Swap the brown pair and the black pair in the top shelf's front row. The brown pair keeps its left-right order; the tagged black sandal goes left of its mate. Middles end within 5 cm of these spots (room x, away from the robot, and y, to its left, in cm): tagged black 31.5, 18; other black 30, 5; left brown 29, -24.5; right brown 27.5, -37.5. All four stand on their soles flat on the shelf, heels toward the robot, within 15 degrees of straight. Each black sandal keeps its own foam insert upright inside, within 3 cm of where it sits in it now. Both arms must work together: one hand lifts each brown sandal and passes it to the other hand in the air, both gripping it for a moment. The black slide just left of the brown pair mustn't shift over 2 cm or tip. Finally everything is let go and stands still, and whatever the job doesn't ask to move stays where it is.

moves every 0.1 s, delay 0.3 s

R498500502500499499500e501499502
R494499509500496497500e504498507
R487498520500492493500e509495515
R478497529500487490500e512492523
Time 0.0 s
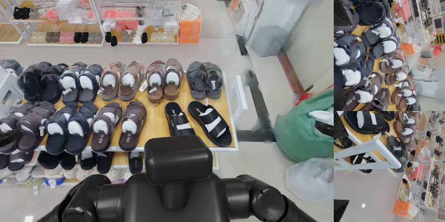C560 R638647331457559569586503551103e627646226 L365644323537557574588503453103e381658228

R469496536501483487500e515489530
R460497542501479485500e516486537
R451498545501475482500e515483544
R441500546501472480500e514481551
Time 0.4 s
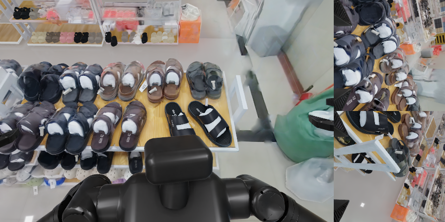C560 R632646339455563564578493562103e630643233 L365644323537557574588503453103e381658228

R431503545502469479500e510479555
R423506541503467478500e506478559
R417511534503465476500e500476563
R412514526503462475500e494475566
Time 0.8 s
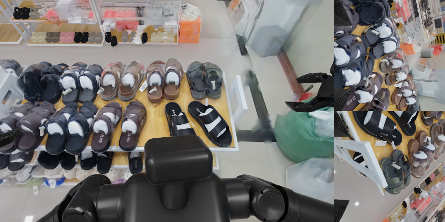C560 R612645357453573549547474584103e635636251 L365644323537557574588503453103e381658228

R409518518503460475500e487474567
R410524509503459475500e480474566
R413530499503459475500e473475564
R418532490504459475500e467477560
